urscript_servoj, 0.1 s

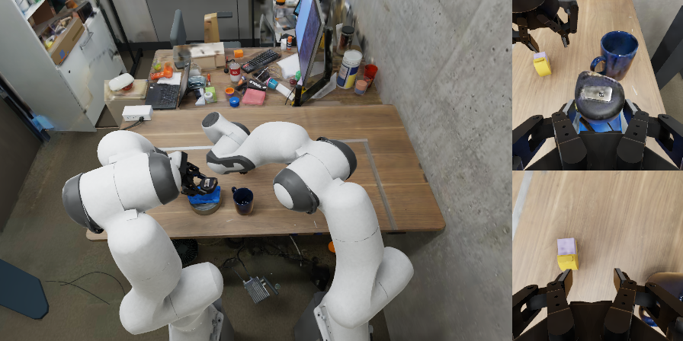R joints 32 36 3 -95 -22 124 78, 573 74 108, 8 -29 -95, -96 -26 0, 54. L joints 21 13 -5 -134 -50 121 97, 468 232 133, 0 -70 -71, -100 0 0, 60. Camera -185 45 1152, 57 -2 -82, -5 -100 -1
servoj([0.5660, 0.6282, 0.0438, -1.6645, -0.3841, 2.1604, 1.3545]) # right
rq_move(94) # right
servoj([0.3606, 0.2262, -0.0938, -2.3407, -0.8766, 2.1041, 1.6866]) # left
rq_move(74) # left

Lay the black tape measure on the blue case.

servoj([0.6028, 0.7278, 0.0307, -1.5241, -0.4213, 2.0902, 1.3480]) # right
rq_move(93) # right
servoj([0.3789, 0.2646, -0.0790, -2.3226, -0.8653, 2.0968, 1.7216]) # left
rq_move(194) # left
